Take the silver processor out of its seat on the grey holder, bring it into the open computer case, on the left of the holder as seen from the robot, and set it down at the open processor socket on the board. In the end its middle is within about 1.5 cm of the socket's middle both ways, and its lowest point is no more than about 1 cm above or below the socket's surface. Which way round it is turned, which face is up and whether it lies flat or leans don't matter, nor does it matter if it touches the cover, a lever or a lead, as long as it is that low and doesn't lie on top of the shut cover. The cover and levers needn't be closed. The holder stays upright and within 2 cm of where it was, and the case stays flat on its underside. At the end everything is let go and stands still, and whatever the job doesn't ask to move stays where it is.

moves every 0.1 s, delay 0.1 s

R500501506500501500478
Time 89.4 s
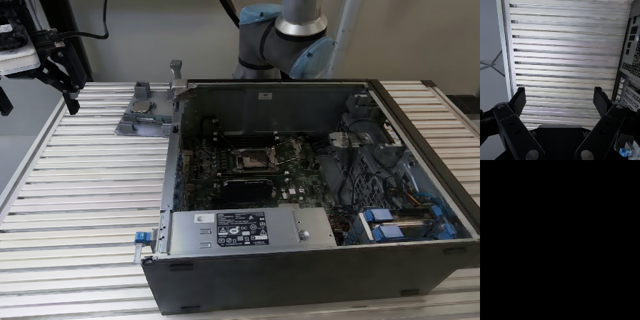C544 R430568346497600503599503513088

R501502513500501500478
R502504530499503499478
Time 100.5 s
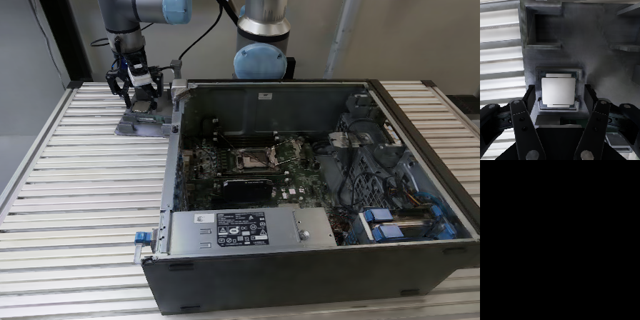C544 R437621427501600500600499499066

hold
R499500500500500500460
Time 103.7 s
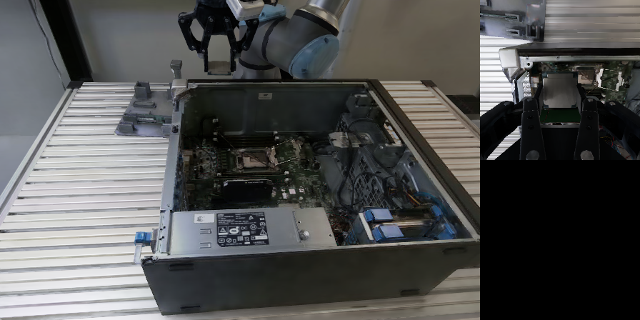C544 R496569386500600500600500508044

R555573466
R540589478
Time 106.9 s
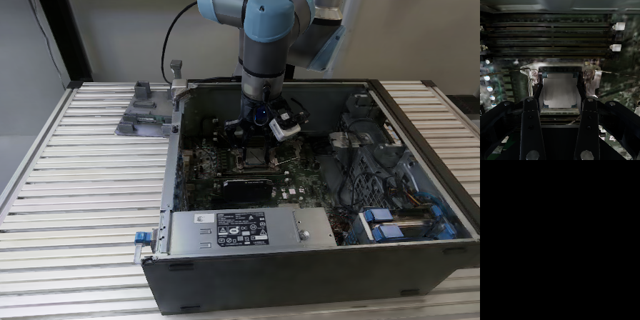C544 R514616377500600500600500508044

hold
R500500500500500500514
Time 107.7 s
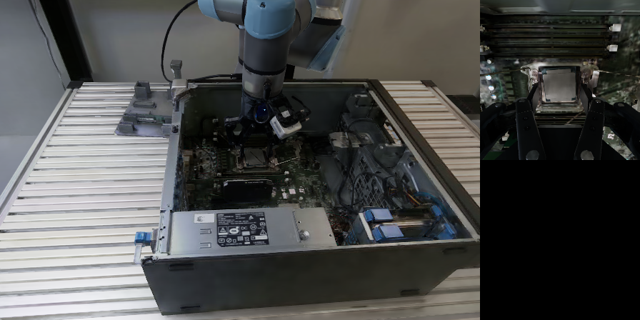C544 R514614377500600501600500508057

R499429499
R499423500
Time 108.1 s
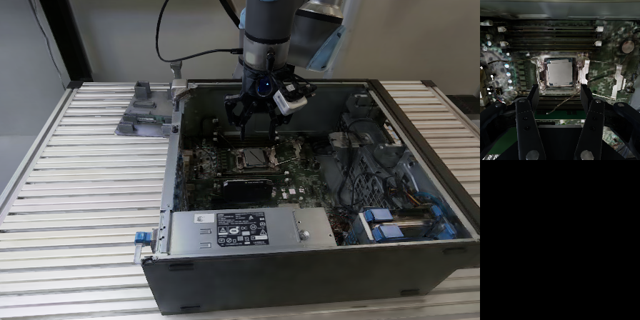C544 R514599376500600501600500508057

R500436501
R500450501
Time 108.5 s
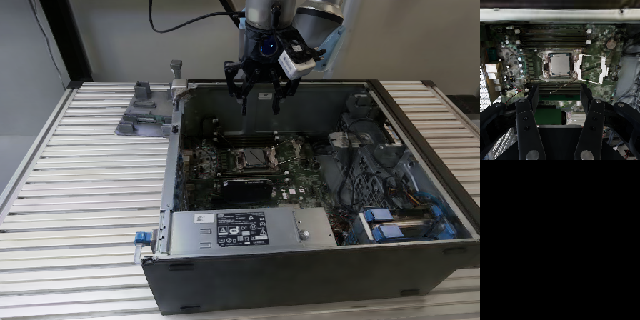C544 R514584377500600501600500508057

R499484500
R499491500
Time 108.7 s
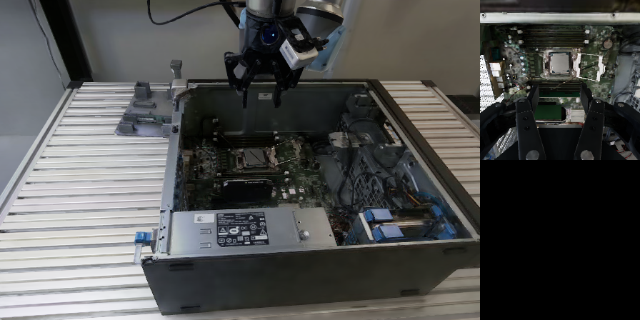C544 R514580377500600501600500508057

R499495500
R499497500
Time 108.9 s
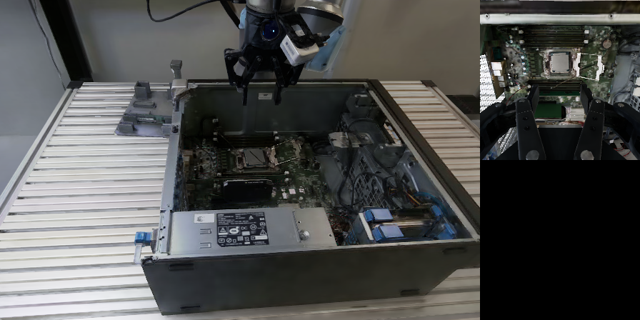C544 R514579377500600501600500508057

R500498500
hold
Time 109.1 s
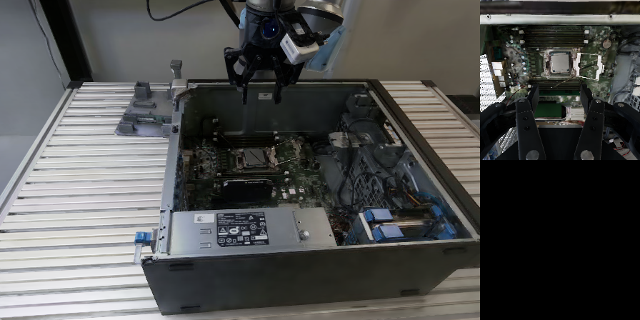C544 R514579377500600500600500508057

hold
hold
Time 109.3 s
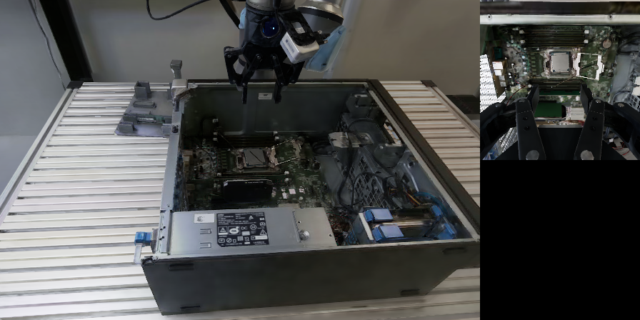C544 R514578377500600500600500508057

hold
hold
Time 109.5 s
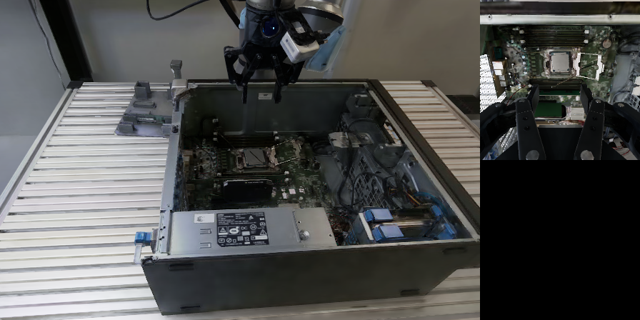C544 R514578377500600500600500508057

hold
hold
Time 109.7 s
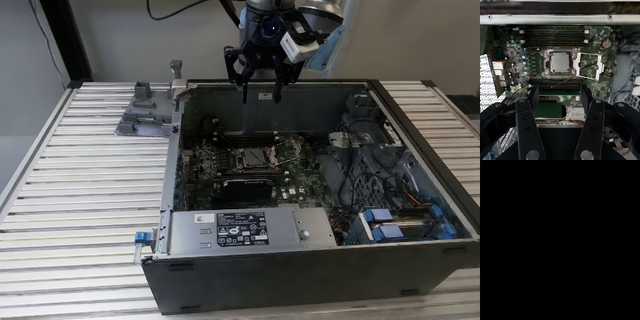C544 R514578377500600500600500508057

hold
hold
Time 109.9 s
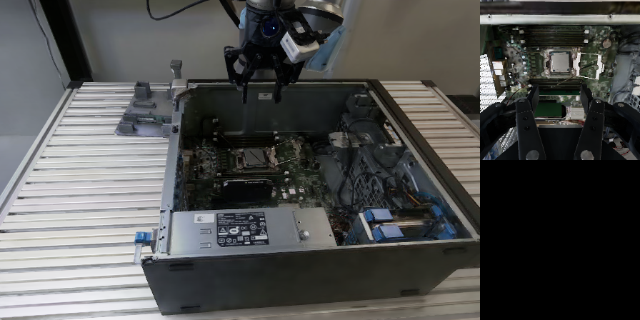C544 R514578377500600500600500508057

hold
hold
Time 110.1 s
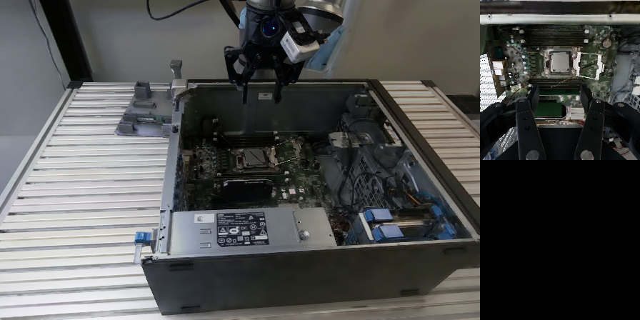C544 R514578376500600500600500508057

hold
hold
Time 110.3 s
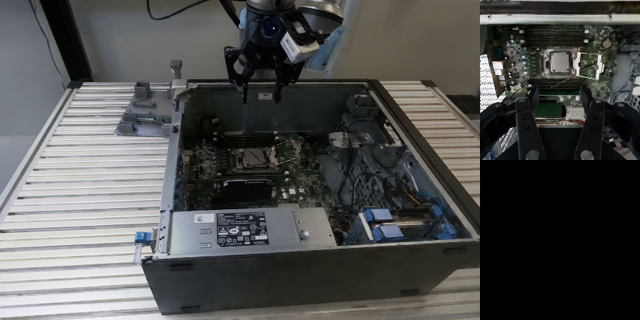C544 R514578377500600500600500508057

done
